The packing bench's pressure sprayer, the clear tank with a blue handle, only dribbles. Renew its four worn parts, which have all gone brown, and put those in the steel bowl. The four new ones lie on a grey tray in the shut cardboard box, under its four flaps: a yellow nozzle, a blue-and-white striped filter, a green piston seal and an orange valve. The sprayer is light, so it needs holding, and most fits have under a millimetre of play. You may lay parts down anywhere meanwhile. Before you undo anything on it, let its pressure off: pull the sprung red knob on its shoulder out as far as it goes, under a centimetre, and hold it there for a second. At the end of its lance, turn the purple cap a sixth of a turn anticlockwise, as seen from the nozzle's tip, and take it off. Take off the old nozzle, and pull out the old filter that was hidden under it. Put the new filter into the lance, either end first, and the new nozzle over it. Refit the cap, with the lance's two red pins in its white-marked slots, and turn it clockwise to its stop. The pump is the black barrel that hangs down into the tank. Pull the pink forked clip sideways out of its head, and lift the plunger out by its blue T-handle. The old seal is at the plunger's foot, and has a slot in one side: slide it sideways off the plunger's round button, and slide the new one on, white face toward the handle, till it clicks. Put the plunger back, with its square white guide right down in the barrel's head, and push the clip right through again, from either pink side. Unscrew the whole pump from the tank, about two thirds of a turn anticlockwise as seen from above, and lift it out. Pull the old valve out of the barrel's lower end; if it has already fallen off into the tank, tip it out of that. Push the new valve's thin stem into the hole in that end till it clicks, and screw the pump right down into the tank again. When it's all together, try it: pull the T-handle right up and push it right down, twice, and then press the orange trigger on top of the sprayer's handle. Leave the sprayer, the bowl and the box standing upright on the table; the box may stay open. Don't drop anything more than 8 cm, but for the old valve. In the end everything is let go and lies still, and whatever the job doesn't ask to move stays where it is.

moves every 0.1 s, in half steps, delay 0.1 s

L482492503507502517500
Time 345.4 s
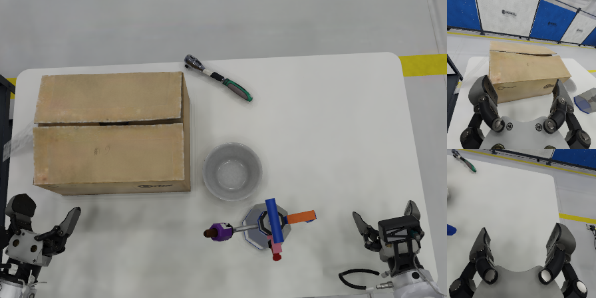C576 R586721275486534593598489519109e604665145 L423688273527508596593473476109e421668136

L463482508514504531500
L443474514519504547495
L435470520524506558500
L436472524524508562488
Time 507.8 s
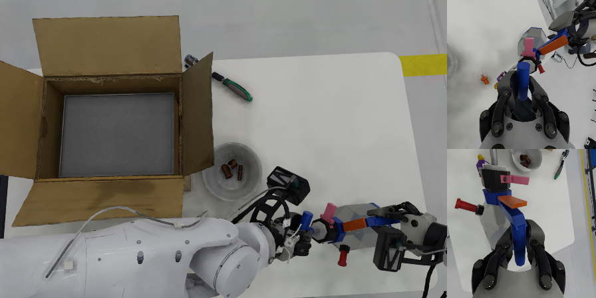C576 R573706267435566538512460591016e642617185 L542700259566573518571448452020e430618237

R512496503499500510490 L511500519496500502490
R512498501497500512490 L517500517494502502490
R510498501497500514490 L519500517494504502490
R510498503499500514490 L519500517494502502490
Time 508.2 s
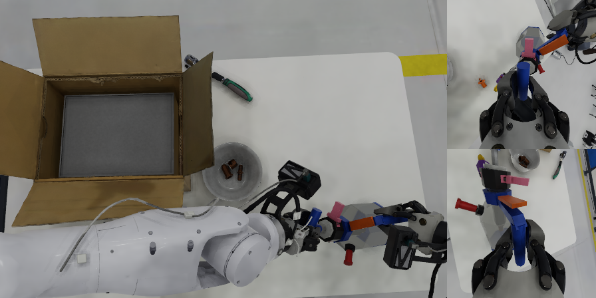C576 R577706267431562537515462591016e642618184 L546699260566574513568447450020e434618238

R508498503499500512490 L519500515494502502490
R506498502499500510490 L515500513494500502490
R502498500499500508490 L509500513496500502490
L503500510
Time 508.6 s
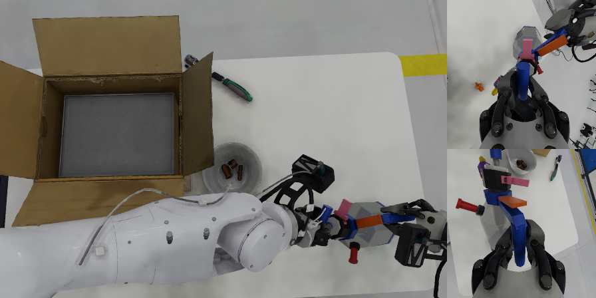C576 R579705268427558537517463591016e642620184 L550699261566575508567446449019e439618239

R496498498 L497502508
R494498498 L495500508
R494498498 L495500508
R494500498 L495500508
R494500498 L495500508
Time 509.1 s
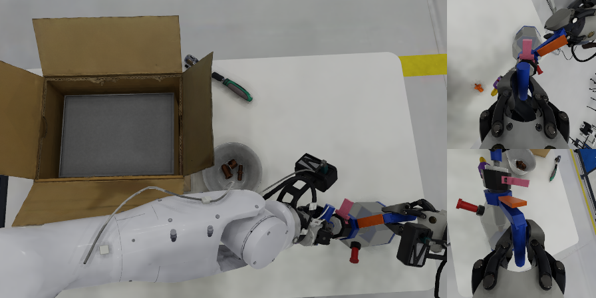C576 R579705268427557537518463591016e642620184 L551699261566575507567446450019e440618239

R494498498 L495500508
R496500498 L496500506
R496500498 L496500506
L498500506
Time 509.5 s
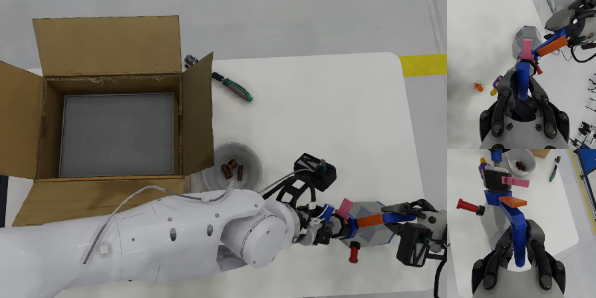C576 R579705268427557537518463591016e642620184 L550699261566575508568446450019e440617239

L498500506
L498500506
L498500504
L498500504
L498500506
L498500506
L498500504
L498500504
L498498504500498500520
L498498504500498500520
L498498504500498500517
R506500506 L504500494
R506500506 L505500492
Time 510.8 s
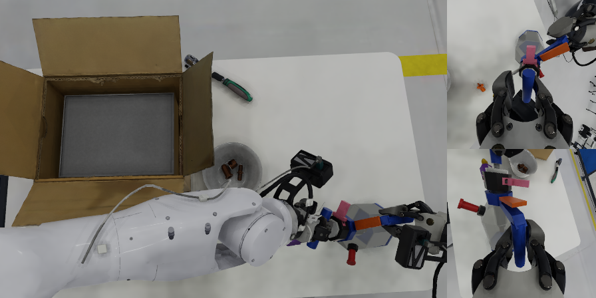C576 R578705267426556536517464592016e642620184 L549699263565575509569446451037e439617239

R506500506 L502500494
R506500504 L502500494
R504500504 L502500494
R504500504 L502500496
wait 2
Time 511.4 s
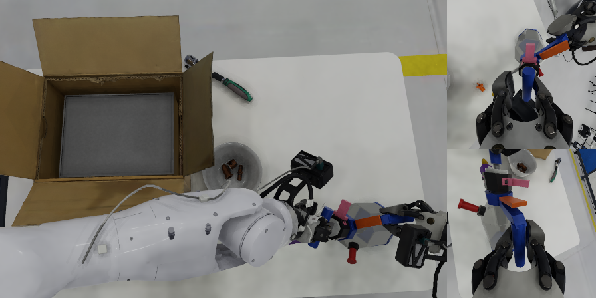C576 R579705268426557537518463591016e642620184 L550699263565575509569446451038e439617239

hold
hold
L507500490503506490492
L511500479503512480492
L501504484501508488465
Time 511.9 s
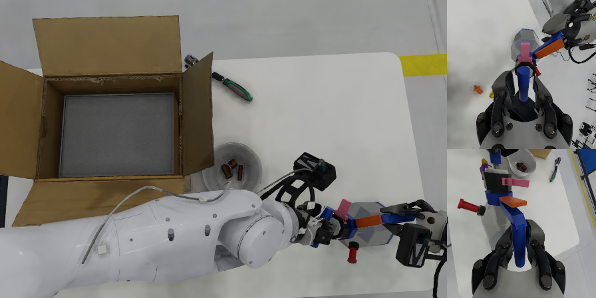C576 R579705268426557537517463591016e642620184 L551699260572570506561441447025e438619239

L496504496500502498469
L500500502502500500482
L500498502502500500483
L498498502500500500483
